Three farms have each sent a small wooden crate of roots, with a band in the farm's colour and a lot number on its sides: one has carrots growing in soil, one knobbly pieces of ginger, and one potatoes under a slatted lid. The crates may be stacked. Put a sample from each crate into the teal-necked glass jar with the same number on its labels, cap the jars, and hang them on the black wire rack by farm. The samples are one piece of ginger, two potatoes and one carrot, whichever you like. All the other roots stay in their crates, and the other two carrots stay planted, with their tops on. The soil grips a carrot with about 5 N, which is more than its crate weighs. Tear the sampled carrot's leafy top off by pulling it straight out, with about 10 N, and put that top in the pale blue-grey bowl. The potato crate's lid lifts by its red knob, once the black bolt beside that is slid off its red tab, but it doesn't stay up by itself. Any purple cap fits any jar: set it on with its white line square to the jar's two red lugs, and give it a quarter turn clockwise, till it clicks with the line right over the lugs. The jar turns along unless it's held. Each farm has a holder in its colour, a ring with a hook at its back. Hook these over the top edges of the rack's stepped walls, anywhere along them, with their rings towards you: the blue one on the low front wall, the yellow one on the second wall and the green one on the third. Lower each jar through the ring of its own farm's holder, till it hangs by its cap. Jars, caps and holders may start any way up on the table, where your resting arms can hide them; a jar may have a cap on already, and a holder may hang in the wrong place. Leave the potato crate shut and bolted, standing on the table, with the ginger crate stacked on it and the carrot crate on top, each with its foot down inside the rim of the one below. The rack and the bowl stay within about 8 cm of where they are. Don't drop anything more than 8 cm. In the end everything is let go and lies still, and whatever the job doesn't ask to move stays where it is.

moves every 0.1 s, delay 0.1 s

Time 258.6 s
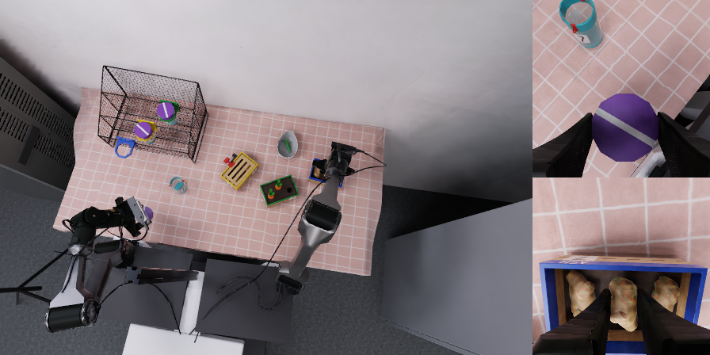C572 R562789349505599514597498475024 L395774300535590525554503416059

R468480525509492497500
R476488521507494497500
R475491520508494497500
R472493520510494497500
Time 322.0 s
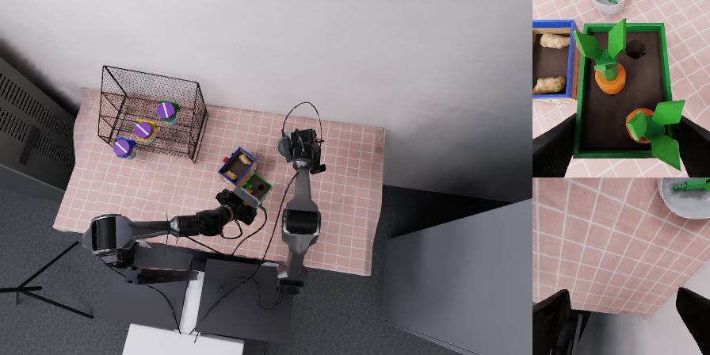C572 R547767354533593515477492597099 L483765309533583545580502440084

L496491501
L497491502
L496491502
L496491502
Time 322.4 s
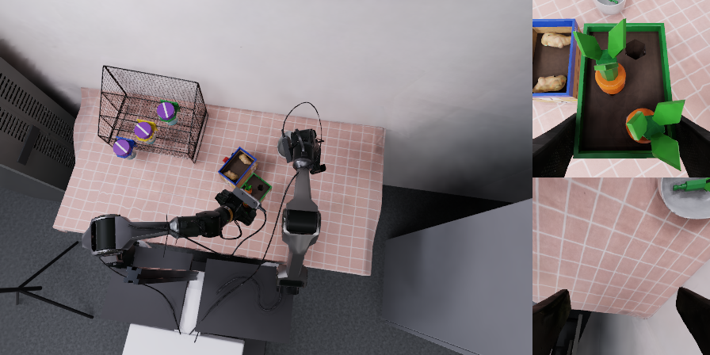C572 R547767354533593515477492597099 L483764309533582546580502440084

L497493501
L498496501
hold
hold
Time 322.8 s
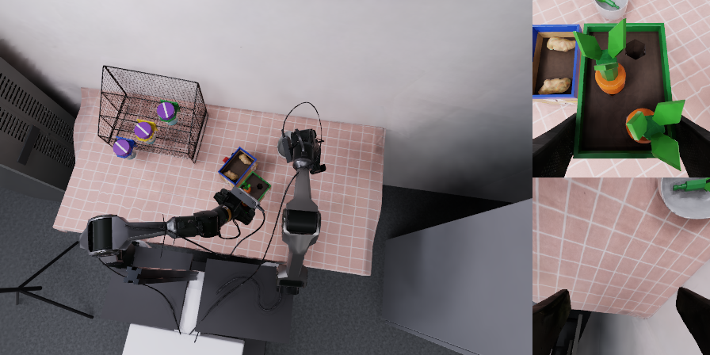C572 R547767354533593515477492597099 L482763310533582547580502440084

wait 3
L495499513
L490498526499500500490
L487498536
L486497540
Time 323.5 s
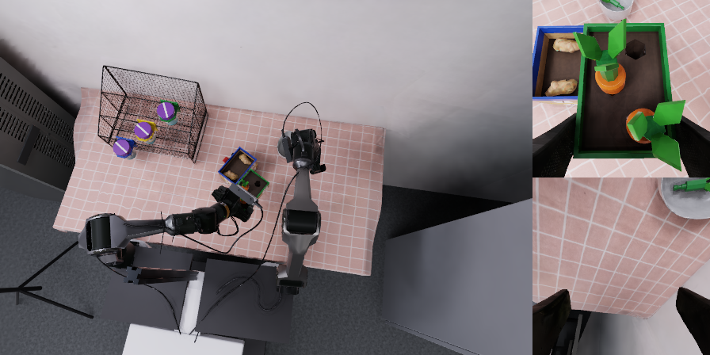C572 R547767354533593515477492597099 L479762315532582547580502441084

L487497539498501499490
L488497539
L488497538498501498490
L489497538498501497490
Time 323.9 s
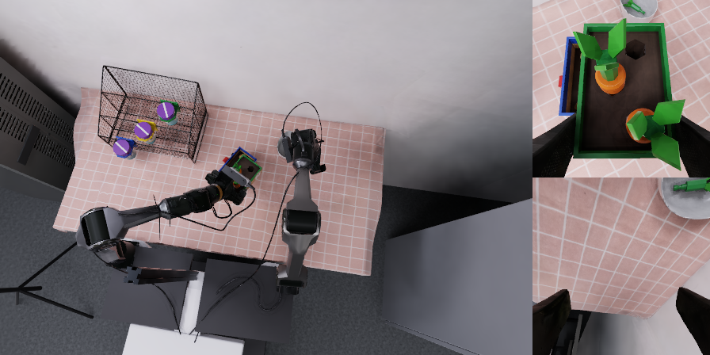C572 R547767354533593515477492597099 L473762328531584545581502441084

L493497534498501496490
L496497530498501496490
L501500520497501495490
L504504513497501496490
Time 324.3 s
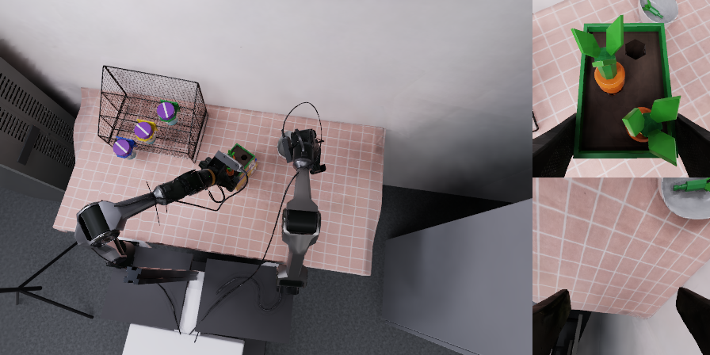C572 R547767354533593515477492597099 L468762338532585542581499442084

L506509507498500496490
L507511505499500497490
L507511504
L506513503
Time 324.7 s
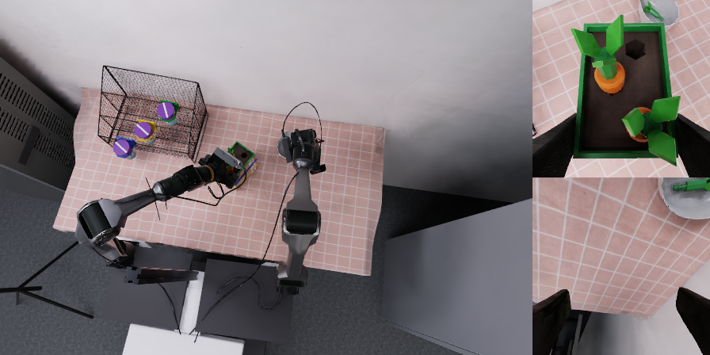C572 R547767354533593515477492597099 L468764339534585541581497441084

L505512503
L504511504
L504508507
L504506510
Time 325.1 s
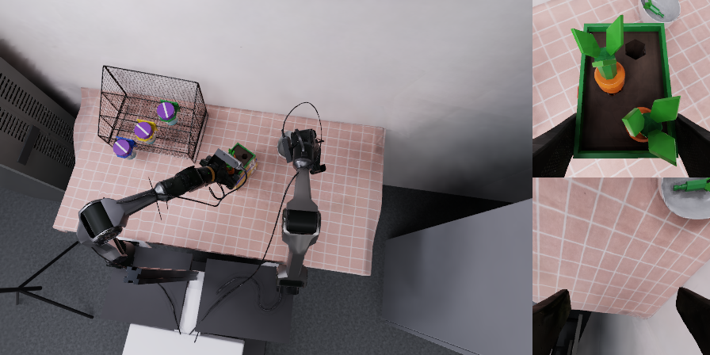C572 R547767354533593515477492597099 L468766339534585541580497441084

L504506510501500499490
L505505510502500499490
L506508506505500500490
L506510504507500501490
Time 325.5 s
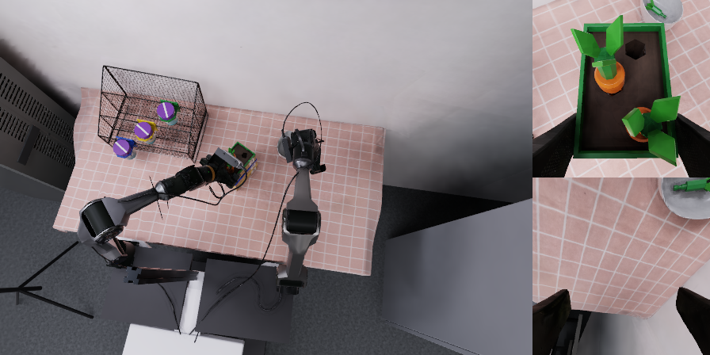C572 R547767354533593515477492597099 L468767340533584542580498441084

L505509503505500500490
L504507499
L504506496
L503506495
